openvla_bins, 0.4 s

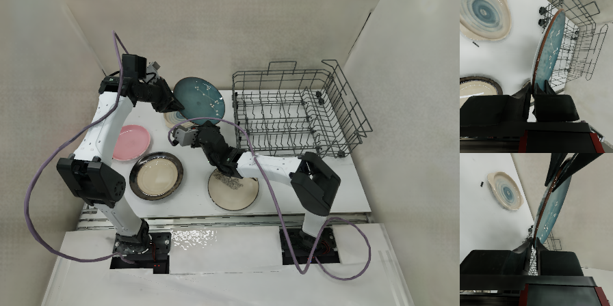R -88 -109 796, -43 -66 62, 31 -75 -59, 7. L -182 -169 765, 45 -12 88, 79 -41 -46, 7. Camera 857, 1 -51 -86

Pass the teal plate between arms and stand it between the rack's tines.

128 115 109 140 118 137 0 120 142 138 111 117 129 94
